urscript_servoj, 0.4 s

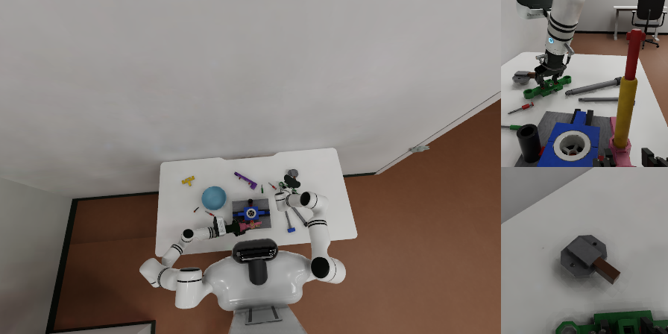R joints 77 97 -14 65 61 -48 -42, 421 -257 39, 38 -32 -87, -66 -75 -1, 39. L joints -6 -89 136 81 -125 -41 109, 217 43 110, 13 -85 -50, -99 -15 0, 37. Camera 74 11 1396, 36 -2 -93, -10 -100 -1
servoj([1.3440, 1.7012, -0.2408, 1.1383, 1.0646, -0.8357, -0.7293]) # right
rq_move(85) # right
servoj([-0.1065, -1.5562, 2.3727, 1.4208, -2.1762, -0.7198, 1.8957]) # left
rq_move(93) # left

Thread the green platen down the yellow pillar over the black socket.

servoj([1.3347, 1.7120, -0.2438, 1.1215, 1.0673, -0.8300, -0.7376]) # right
rq_move(82) # right
rq_move(87) # left
